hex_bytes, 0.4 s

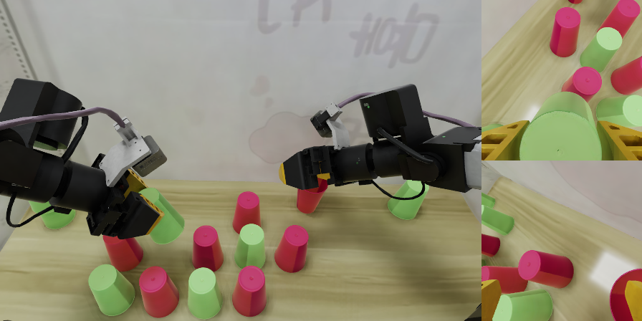R 117 403 376, -72 60 36, 68 48 55, 90. L -129 375 276, 62 73 29, 53 -11 -84, 46. Camera 544, 2 71 71, 100 -2 0

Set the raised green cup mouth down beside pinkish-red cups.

77C8F98226B26F660C03F7307F08E268968CAF39F5
